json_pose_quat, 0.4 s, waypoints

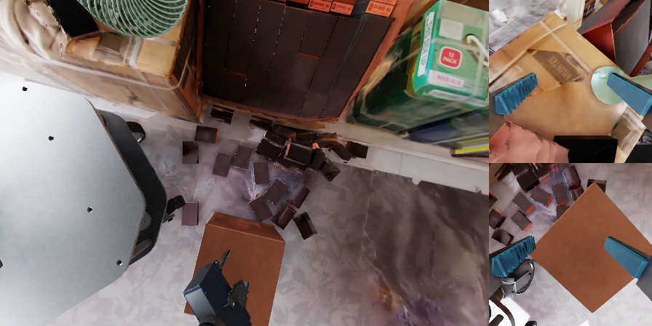R 309 -419 347, 30 2 -95, 1 -100 -2, 92. L 463 394 562, 58 -2 -81, 0 -100 2, 91. Camera 439 -212 866, 7 5 -100, 86 -51 4
{"right": {"position": [0.309, -0.419, 0.347], "rotation": [0.012, -0.988, -0.002, -0.152], "gripper": 0.092}, "left": {"position": [0.463, 0.394, 0.562], "rotation": [0.011, 0.952, 0.004, 0.307], "gripper": 0.091}}

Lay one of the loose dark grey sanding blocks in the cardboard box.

{"right": {"position": [0.318, -0.403, 0.339], "rotation": [0.027, -0.989, 0.027, -0.143]}, "left": {"position": [0.464, 0.396, 0.562]}}
